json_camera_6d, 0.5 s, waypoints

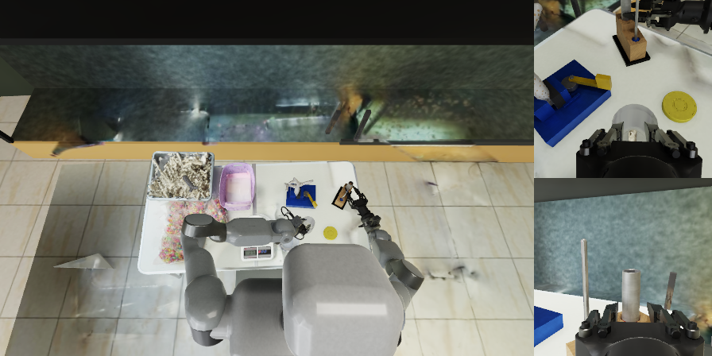R 447 55 1463, -33 -79 51, 94 -32 13, 43. L 205 225 1366, 50 -1 87, 61 71 -34, 31. Camera 1448, -1 -42 -91
{"right": {"position": [0.447, 0.055, 1.463], "rotation": [-0.061, -0.525, -0.849, 0.940, -0.315, 0.127], "gripper": 0.043}, "left": {"position": [0.205, 0.225, 1.366], "rotation": [0.615, -0.700, -0.362, 0.610, 0.714, -0.344], "gripper": 0.031}}

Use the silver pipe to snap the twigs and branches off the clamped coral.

{"right": {"position": [0.436, 0.037, 1.476], "rotation": [-0.057, -0.527, -0.848, 0.940, -0.314, 0.132], "gripper": 0.038}, "left": {"position": [0.102, 0.212, 1.335], "rotation": [0.752, -0.406, -0.520, 0.257, 0.906, -0.336], "gripper": 0.032}}
